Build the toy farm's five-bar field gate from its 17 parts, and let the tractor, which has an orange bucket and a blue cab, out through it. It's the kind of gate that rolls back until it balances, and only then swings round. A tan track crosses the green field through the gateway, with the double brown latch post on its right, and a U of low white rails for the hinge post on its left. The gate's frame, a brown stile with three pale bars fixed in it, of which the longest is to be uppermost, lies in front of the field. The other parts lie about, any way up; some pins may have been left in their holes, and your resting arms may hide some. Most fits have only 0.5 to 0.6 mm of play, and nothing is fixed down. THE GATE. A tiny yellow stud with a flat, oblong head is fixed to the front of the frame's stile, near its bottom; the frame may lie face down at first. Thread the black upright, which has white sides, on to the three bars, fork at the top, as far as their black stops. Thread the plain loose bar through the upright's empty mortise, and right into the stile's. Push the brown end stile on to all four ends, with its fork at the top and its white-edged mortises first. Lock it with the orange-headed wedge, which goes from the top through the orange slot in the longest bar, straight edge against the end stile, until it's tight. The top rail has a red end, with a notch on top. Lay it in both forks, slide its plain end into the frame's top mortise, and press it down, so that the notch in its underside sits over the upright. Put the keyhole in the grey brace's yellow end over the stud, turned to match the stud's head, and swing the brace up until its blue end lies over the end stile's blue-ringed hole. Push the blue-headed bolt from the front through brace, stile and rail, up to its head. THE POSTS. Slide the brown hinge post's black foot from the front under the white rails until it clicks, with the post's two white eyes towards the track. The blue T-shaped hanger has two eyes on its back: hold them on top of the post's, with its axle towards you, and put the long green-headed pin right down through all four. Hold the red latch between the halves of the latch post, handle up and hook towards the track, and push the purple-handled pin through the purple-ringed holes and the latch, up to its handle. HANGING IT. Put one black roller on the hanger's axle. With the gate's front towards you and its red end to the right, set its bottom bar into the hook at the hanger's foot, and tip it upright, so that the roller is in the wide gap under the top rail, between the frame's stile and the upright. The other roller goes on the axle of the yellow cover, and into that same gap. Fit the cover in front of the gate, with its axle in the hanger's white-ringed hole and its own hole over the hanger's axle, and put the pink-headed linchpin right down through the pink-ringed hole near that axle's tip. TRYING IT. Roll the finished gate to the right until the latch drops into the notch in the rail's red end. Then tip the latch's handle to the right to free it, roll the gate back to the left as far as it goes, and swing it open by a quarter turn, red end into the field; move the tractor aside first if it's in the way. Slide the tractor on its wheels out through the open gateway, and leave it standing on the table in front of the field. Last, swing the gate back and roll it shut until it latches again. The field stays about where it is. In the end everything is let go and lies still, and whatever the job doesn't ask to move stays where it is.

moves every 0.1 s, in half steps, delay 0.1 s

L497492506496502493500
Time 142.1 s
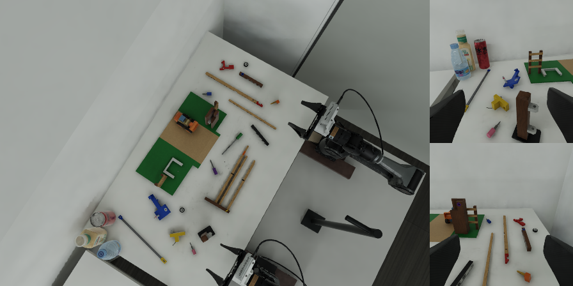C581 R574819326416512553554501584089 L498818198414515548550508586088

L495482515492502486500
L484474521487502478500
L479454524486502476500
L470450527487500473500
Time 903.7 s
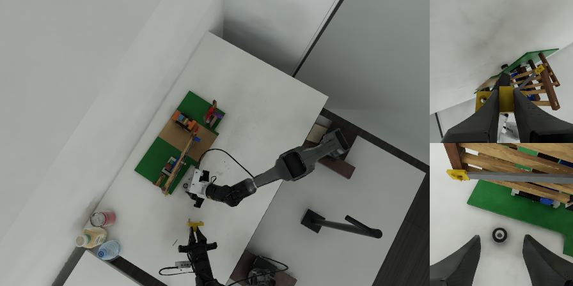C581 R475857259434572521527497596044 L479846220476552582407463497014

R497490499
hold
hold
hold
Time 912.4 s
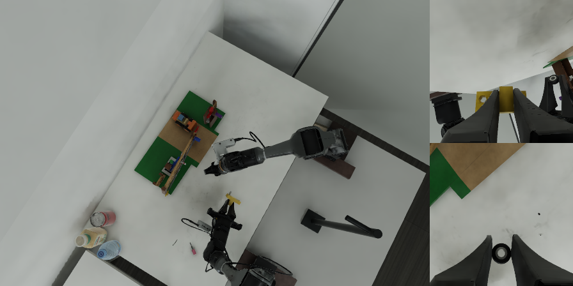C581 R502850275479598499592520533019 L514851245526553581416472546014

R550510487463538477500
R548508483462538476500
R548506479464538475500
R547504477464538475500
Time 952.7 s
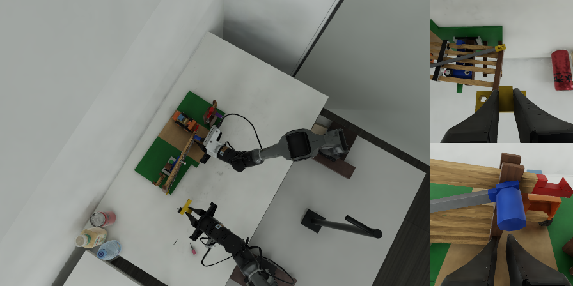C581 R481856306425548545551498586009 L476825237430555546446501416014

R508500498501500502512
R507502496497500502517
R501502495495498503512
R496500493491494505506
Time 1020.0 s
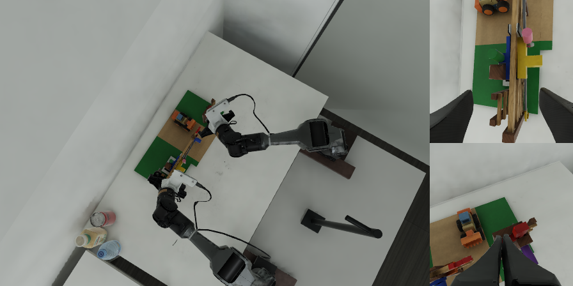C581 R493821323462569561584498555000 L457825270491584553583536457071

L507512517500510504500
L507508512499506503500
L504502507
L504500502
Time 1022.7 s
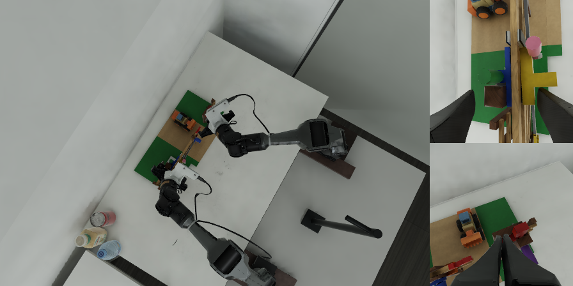C581 R493821323462569561584498555000 L457834277491584554580538453066

L502506499
L502506499
L502506499
L502506499
L502504499
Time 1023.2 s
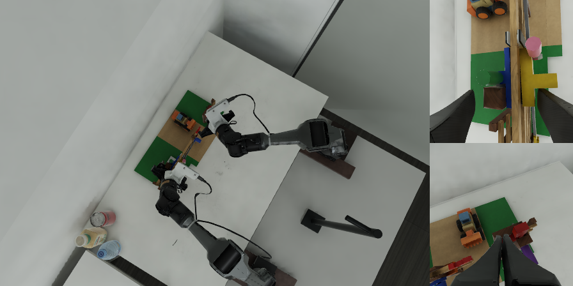C581 R493821323462569561584498555000 L457834277491584554580538453066

hold
hold
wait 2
L500500500500500500495
L500500500500500500495
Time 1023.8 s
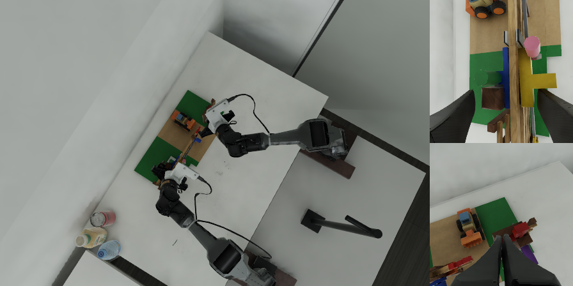C581 R493821323462569561584498555000 L457835277492584554580538453065

hold
hold
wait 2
L500500500500500500495
L500500500500500500495
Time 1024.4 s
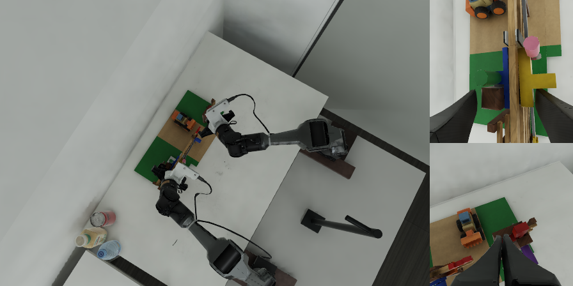C581 R493821323462569561584498555000 L457835277492584554580538453061

hold
hold
hold
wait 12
L500500500500500500513
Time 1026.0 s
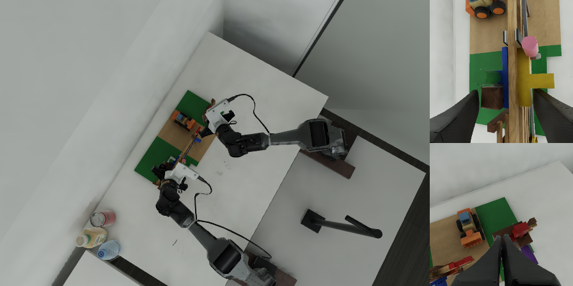C581 R493821323462569561584498555000 L457835277492584554580538453058

L500500500500500500513
L500500500500500500507
hold
hold
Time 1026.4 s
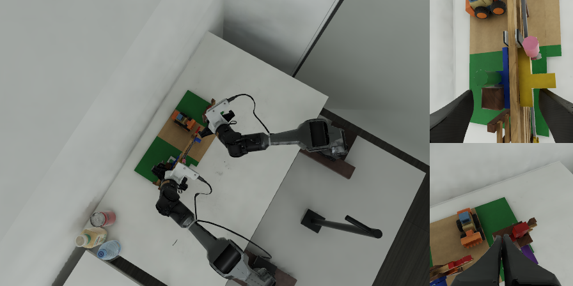C581 R493821323462569561584498555000 L457835277492584554580538453070

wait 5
L499492491
L498484480497498499500
L501474474
L504466472
L503464470
L504466467
L500472465499490494500
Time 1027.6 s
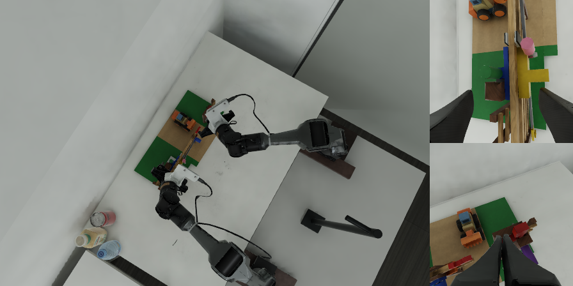C581 R493821323462569561584498555000 L458830275492584554580538453070

L496476461498482489500
L489482458499472482500
L487486454498466478500
L486488453497462476469
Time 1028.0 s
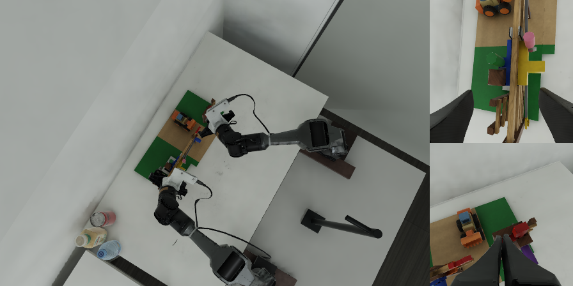C581 R493821323462569561584498555000 L457827271491584554586534462070

L486488453497462476469
L486490453497460476482
L487490454499460475500
L487490454500460477500
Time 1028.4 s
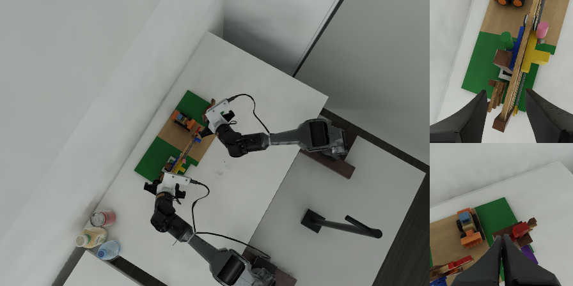C581 R493821323462569561584498555000 L454825266490585552595524479040

L489492453500460477500
L490494455498462478500
L493496460498466478500
L494496466499474482500
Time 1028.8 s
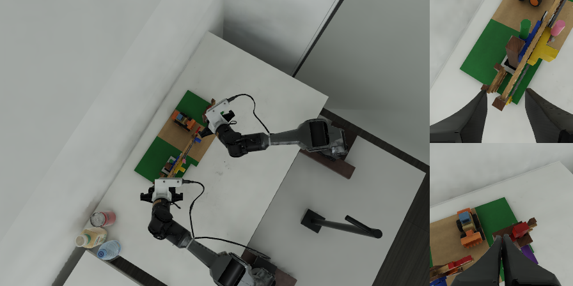C581 R493821323462569561584498555000 L451823260488585551599511504040

L496498470498478485500
L495498473497478488500
L496498474497480488500
L496502477498482489500
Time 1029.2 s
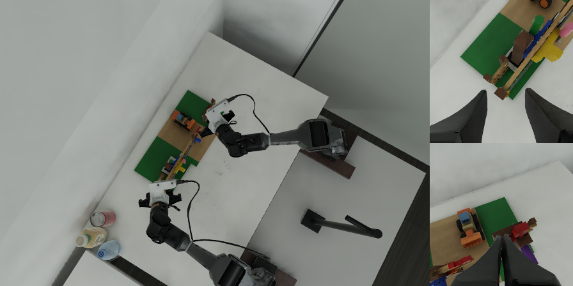C581 R493821323462569561584498555000 L450823257488586550598504517039

L493508481498484492500
L495508484497490495500
L496506489498494497500
L496502489
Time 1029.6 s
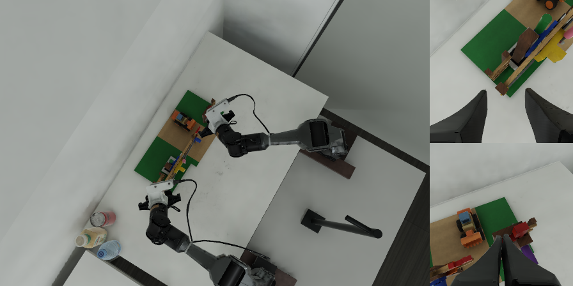C581 R493821323462569561584498555000 L449824255488586549597500524039

L496502489
L496502489
L497502490
L498502492
L499502494
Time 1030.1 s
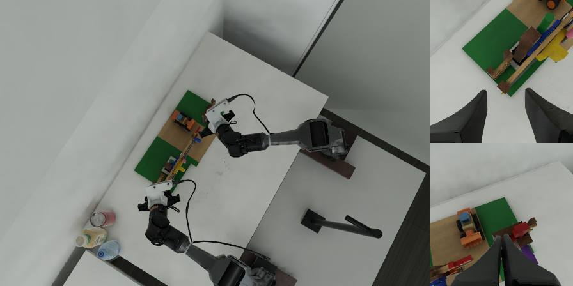C581 R493821323462569561584498555000 L449824254488586549597500525039

L500502496
hold
hold
hold
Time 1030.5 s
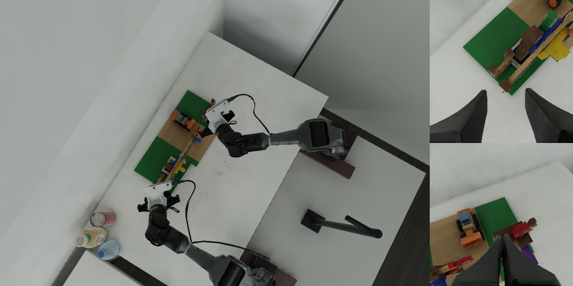C581 R493821323462569561584498555000 L449824254488587548597500525039

hold
L504510507499504503495
L505520513499506503495
L504518514500506504495
L498518517501504506500
L497520518503504505500
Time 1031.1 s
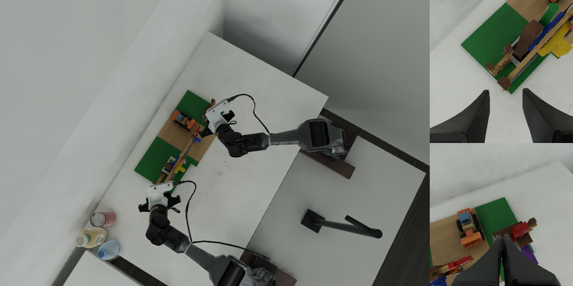C581 R493821323462569561584498555000 L449826254488587547597500524033

L498522520503504505500
L497518518
L497518518
L498520520
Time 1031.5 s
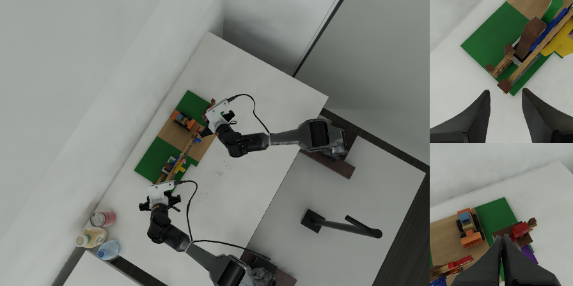C581 R493821323462569561584498555000 L449828254487587548597502523033

L498522520
L498520520
L498514517
L499510514
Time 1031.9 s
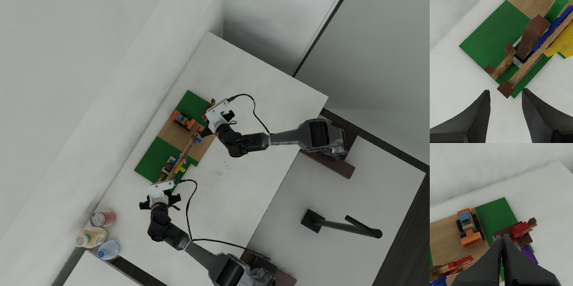C581 R493821323462569561584498555000 L448831255487587548597502523033

L501506513
L501506513
L501504513503502501495
L501504513503502501495
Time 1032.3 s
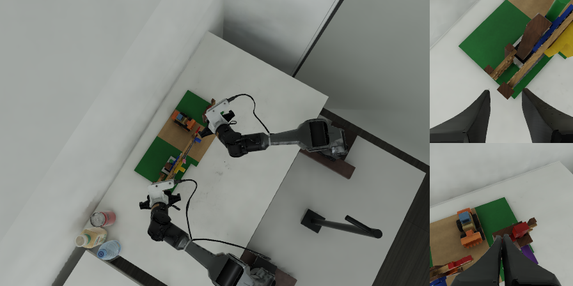C581 R493821323462569561584498555000 L448831256487587548597502523032

L500504512500500500495
L500502507500500500495
L499500503500500500495
L496496500501500502495
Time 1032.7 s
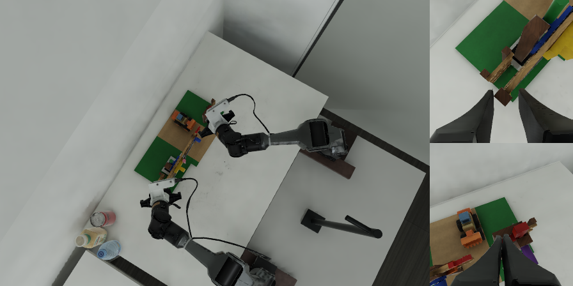C581 R493821323462569561584498555000 L449833257488587548598502522025

L496494500501500502495
L497494499501500502495
L497496499501500502495
L497496499500500500495
